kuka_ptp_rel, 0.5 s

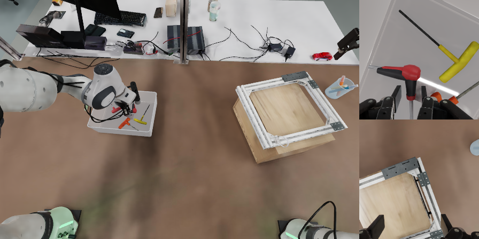R joints 3 7 -8 -88 1 95 -2, 595 -575 430, 0 -1 -100, -5 -100 1, 87. L joints -14 34 -8 -114 10 146 40, 567 308 23, -1 0 -100, -93 -37 1, 35. Camera 128 -5 864, 43 2 -90, 4 -100 0

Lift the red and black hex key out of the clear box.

L: PTP_REL {A1 -0.10, A2 0.08, A3 0.09, A4 0.12, A5 -0.10, A6 -0.03, A7 0.09}
L: GRIP(35.0)
